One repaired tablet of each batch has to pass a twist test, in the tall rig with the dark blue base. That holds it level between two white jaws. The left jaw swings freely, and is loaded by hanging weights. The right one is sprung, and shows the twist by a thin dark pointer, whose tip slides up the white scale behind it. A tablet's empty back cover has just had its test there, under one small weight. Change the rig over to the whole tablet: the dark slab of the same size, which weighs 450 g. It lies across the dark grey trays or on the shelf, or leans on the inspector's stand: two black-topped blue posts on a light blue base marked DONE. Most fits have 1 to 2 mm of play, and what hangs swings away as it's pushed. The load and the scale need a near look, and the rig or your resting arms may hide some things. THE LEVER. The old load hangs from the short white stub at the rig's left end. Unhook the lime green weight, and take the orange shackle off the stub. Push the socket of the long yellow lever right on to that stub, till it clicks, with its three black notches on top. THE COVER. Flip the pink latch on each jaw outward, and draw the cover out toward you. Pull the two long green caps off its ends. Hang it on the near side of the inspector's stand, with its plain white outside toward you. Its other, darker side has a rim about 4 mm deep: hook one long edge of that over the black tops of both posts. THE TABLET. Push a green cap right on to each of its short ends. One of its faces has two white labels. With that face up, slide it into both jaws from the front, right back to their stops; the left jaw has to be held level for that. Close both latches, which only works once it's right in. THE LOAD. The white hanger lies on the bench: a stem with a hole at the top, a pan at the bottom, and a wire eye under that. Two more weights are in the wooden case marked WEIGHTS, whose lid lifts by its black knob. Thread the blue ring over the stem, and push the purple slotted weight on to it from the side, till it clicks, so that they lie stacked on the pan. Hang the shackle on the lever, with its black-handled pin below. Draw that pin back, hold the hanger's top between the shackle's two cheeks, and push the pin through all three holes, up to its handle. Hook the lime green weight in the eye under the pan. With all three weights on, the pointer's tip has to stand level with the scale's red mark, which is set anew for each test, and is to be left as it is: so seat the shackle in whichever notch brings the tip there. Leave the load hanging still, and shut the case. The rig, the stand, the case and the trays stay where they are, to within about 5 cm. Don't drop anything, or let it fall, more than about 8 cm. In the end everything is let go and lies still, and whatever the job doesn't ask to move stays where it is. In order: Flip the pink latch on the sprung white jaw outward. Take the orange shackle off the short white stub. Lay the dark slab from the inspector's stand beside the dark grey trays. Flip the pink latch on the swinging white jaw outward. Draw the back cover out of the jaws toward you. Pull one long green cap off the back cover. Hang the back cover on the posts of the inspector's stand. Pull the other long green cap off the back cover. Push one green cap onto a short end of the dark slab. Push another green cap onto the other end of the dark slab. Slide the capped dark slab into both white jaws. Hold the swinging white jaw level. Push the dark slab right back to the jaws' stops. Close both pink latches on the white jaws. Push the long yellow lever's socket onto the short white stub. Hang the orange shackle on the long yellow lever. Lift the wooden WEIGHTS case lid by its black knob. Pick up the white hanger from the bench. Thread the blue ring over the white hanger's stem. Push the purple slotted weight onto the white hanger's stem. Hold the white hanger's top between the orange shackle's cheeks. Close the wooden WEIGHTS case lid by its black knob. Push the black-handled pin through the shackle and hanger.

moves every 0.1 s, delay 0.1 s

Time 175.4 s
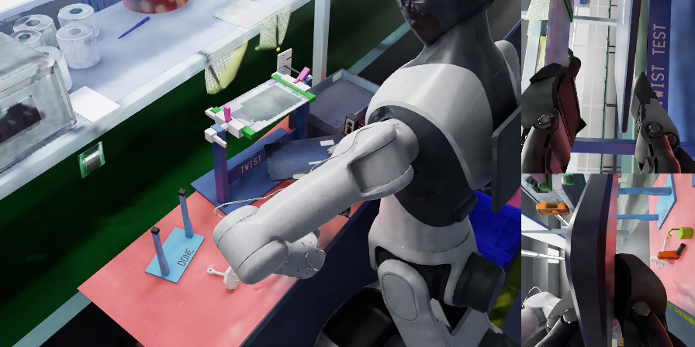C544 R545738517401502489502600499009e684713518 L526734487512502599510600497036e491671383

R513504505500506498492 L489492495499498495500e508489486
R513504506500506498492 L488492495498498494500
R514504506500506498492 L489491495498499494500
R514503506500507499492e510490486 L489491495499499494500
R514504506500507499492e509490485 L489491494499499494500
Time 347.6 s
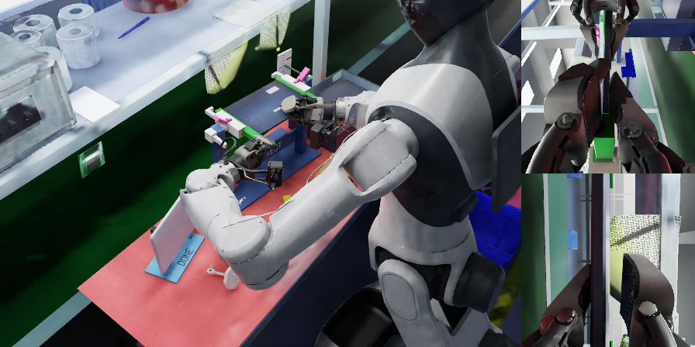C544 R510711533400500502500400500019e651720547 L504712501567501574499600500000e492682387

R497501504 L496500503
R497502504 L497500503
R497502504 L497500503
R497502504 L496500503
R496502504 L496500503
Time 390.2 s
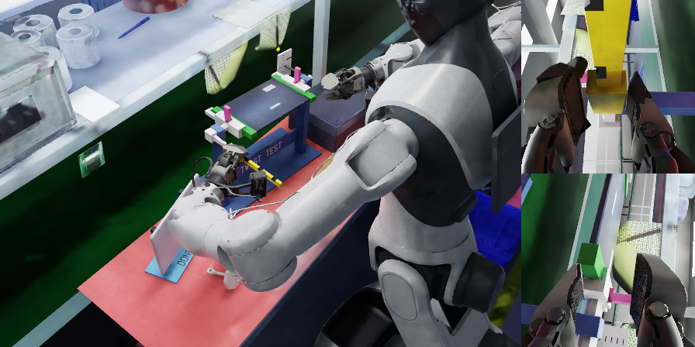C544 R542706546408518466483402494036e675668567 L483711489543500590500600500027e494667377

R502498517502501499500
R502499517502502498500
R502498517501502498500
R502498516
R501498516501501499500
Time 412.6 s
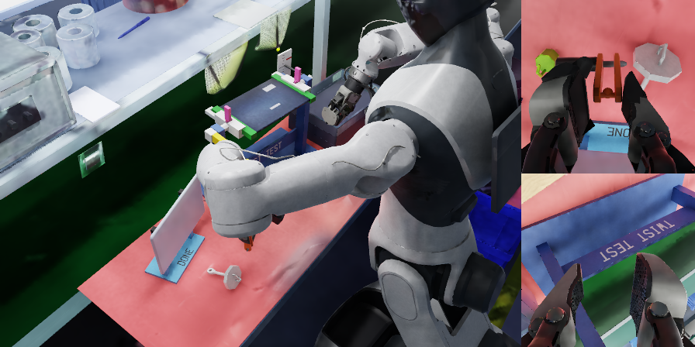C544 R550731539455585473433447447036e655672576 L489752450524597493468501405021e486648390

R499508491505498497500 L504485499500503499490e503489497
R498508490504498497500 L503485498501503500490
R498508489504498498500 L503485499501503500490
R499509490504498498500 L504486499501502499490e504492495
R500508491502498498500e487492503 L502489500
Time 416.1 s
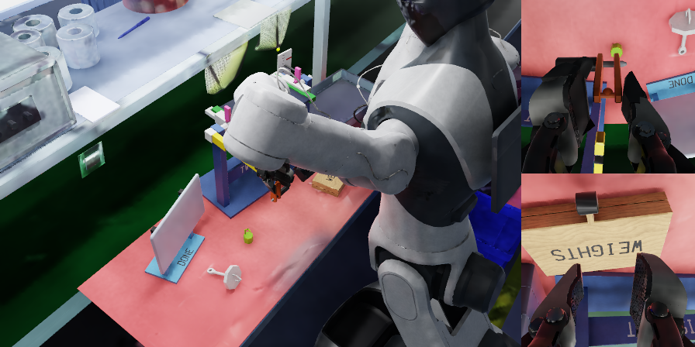C544 R569765531475596508443492419036e620656579 L506715460514598490431502428021e497615397

R504505500502498499500 L496495504499501501490
R505506499e482491494 L498495504
R505505500502499499500e478487492 L497496504
R503503503504498499500 L497497503500501500490e505491507
R503503500 L498497502e506490508
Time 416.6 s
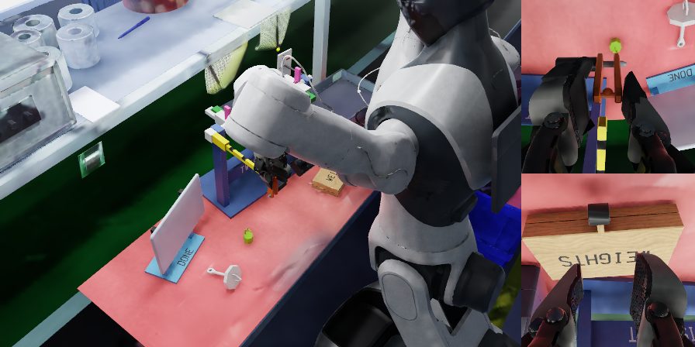C544 R571767531476596511444495417036e612652576 L505714462513598488429501429021e498612400

R503504500e485492493 L496496502
R504504500501499499500e482490491 L496496503500500500490
R502503502503498499500 L497496503
R502503501 L497497502500501501490
R503504501502499499500 L498497502
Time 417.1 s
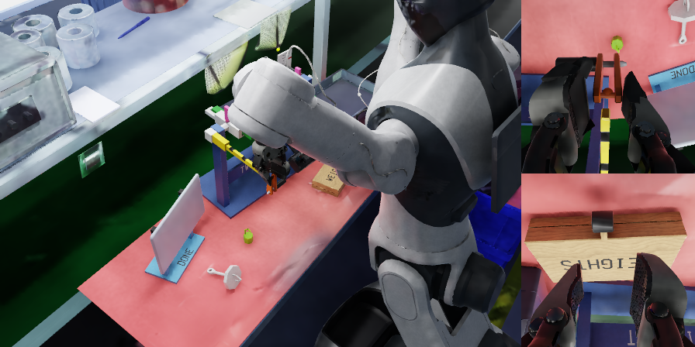C544 R572768531477596512445497416036e606649573 L504712463513598487428501430021e499610403

R504504501e486494492 L498496503
R504504500e484492491 L497496503499501500490
R503503502502498500500 L497497503
R502503501502498500500 L497497502
R502502500 L498498501
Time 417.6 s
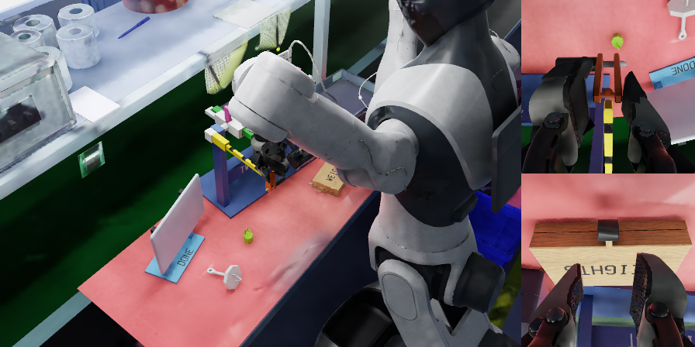C544 R573770531477596514446499416036e602648571 L503711464512598486427500432021e499609405

L499498501
hold
hold
hold
hold
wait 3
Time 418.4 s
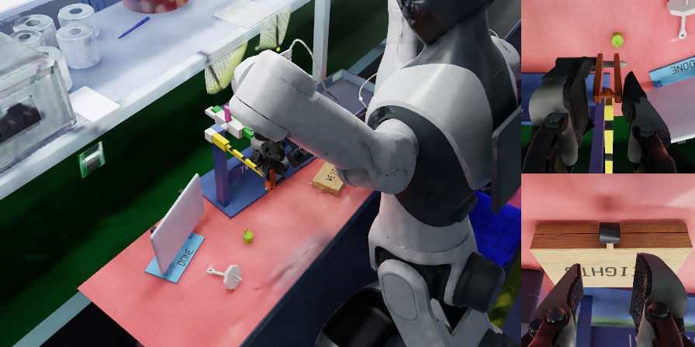C544 R574770531477596514447500415036e602649571 L503710465512598486427500432021e500608405

hold
L498500501
L497500502500501500490
L497501502
L498501501500501500490
L498500502
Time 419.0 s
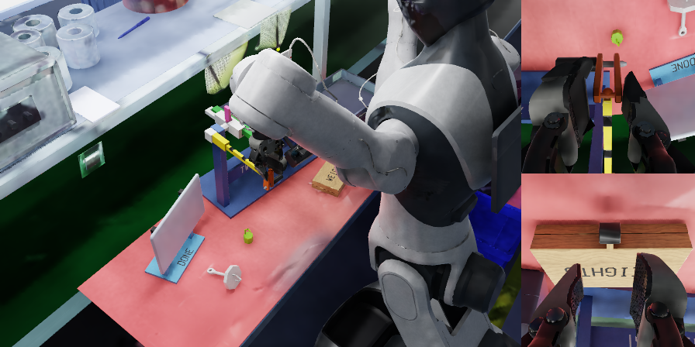C544 R574770531477596514447500415036e602649571 L502710465512598486426500432021e500608406

L498500503
L497500503
L498500503
L499500502
L499501502
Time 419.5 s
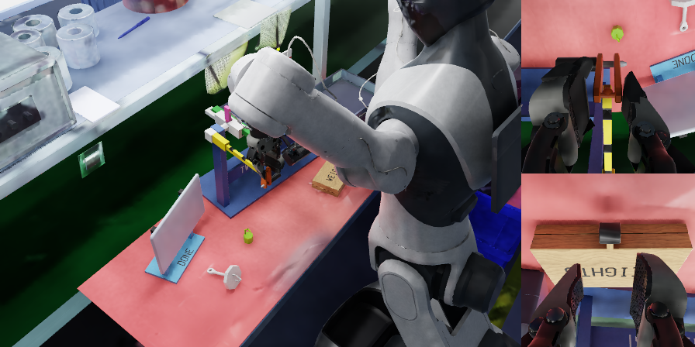C544 R574770531477596514447500415036e602649571 L500710467512598487426500432021e499608407

L498501502
L498500502
L498500503
L499500502
L499500502
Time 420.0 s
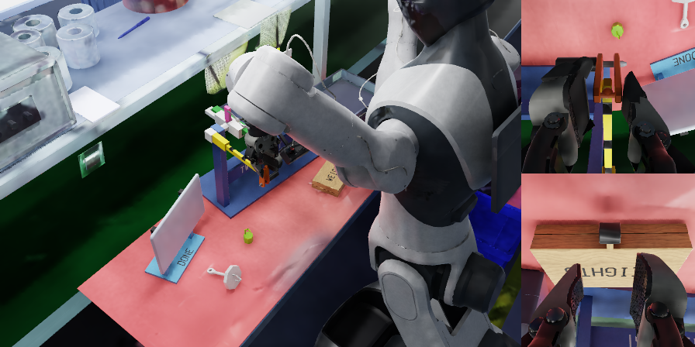C544 R574770531477596514447500415036e602649571 L499710468512598487426500433021e499608408

L499500502
L498500503
L498501503
hold
hold
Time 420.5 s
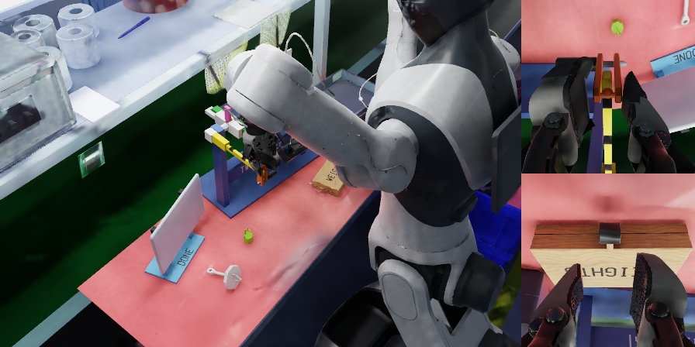C544 R574770531477596514447500415036e602649571 L498710469512598487426500433021e499608410

hold
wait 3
R501505499502500503500 L496500504
R501509499504500506500 L492500508
R506513496503499506500 L490500510
R506511496503499504500 L492500508
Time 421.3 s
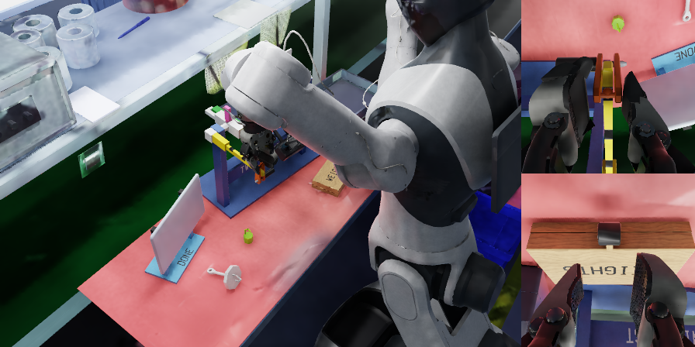C544 R573772531470594518447500415036e601653571 L496710472512598487426500433021e498608412

R505511497503500504500e490517496 L492500509
R502511498503500505500e490518495 L491500510
R503512498503500505500 L490500511
R503510498502500504500 L492500508
R502509499 L492500508
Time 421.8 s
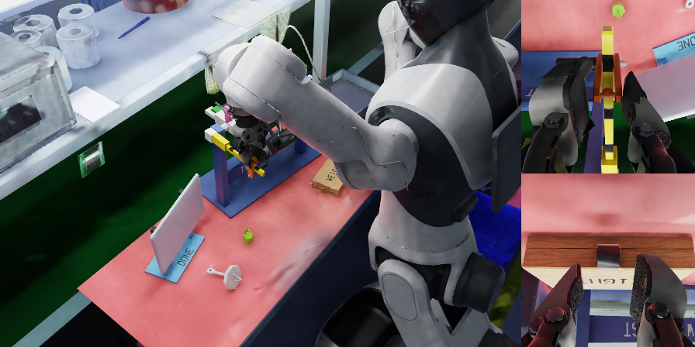C544 R574777531462589524448500415036e598663570 L492710476512598487426500433021e497609417

R499507501 L491500510
R497506502 L490500511
R498505501 L492500509
R499503501500500500476 L496504504
R500502500500500500476 L499507501
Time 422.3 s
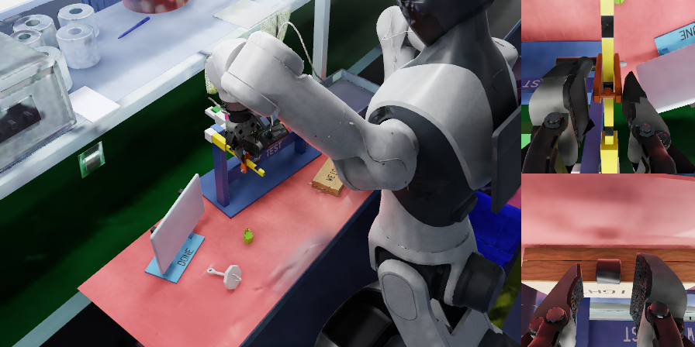C544 R574780531461589524448500415032e597666570 L488710481512598487426500433021e496609422

R500501500500500500485 L499508500
R500501500500501500495 L499508500
R499495501497501496495 L499505500
R498489501495500492495 L500502500
R496484502494500491505
